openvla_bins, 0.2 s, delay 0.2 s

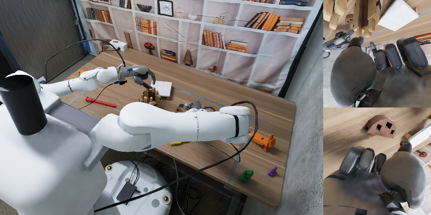R 139 -3 1222, -50 16 85, -86 5 -51, 63, tips -69 -127 233, -67 -204 232, -28 -136 138, -7 -141 132, 7 -152 120. L -53 -123 1170, 49 69 54, 41 -72 55, 22, tips -63 150 219, -63 182 219, -32 148 126, -15 158 120, 5 162 111. Camera 965, 0 -68 -73

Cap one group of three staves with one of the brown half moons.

125 133 122 129 140 114 177 128 128 128 128 128 128 128 128 128 128 128 128 128 128 128 128 128 128 128 128 128 67 128 128 128 128 128 128 128 128 128 128 128 128 128 128 128
